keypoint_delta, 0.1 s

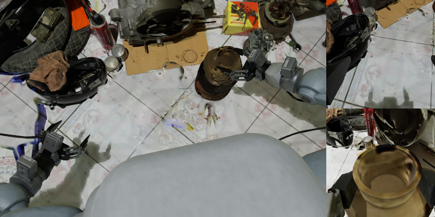R 201 902 324, -76 48 44, 50 0 86, 68. L -278 903 93, 33 64 69, 90 0 -43, 101. Camera 1186, 0 99 17, 100 0 0

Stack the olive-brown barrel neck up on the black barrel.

R501503499521502533480502464 L500500500
